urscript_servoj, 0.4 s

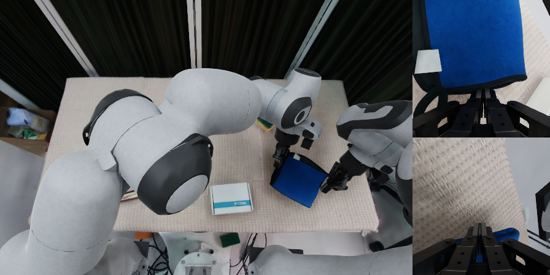R joints -16 13 -17 -143 6 120 32, 256 -414 65, -47 34 -81, -76 31 57, 2. L joints -31 45 -21 -92 -9 113 32, 335 -258 66, -51 1 -86, -73 53 44, 1. Camera 106 -10 857, 36 1 -93, 5 -100 1
servoj([-0.2730, 0.2286, -0.3031, -2.5033, 0.0972, 2.0966, 0.5535]) # right
rq_move(250) # right
servoj([-0.5479, 0.7778, -0.3677, -1.5982, -0.1489, 1.9709, 0.5610]) # left
rq_move(251) # left

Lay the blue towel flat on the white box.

servoj([-0.1512, -0.0627, -0.2170, -2.6364, 0.0143, 1.9442, 0.6745]) # right
rq_move(255) # right
servoj([-0.4182, 0.4224, -0.4369, -2.0106, -0.3607, 2.0725, 0.5266]) # left
rq_move(255) # left
